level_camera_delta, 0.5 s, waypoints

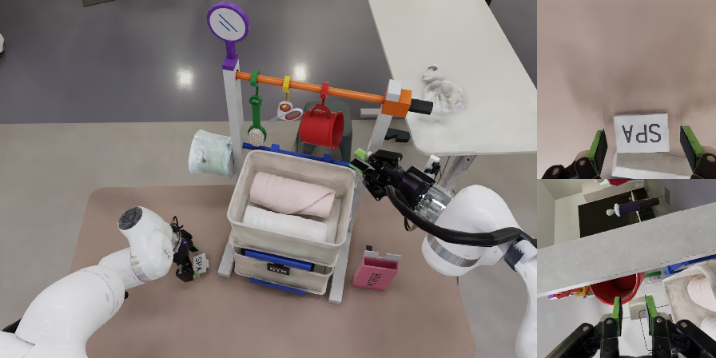R 204 768 558, -72 5 69, -9 98 -17, 31. L -229 1209 480, 31 95 3, -13 1 99, 82. Camera 1233, 0 84 55, 100 0 0

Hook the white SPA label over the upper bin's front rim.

R500500500500500500501 L505513501500500499500
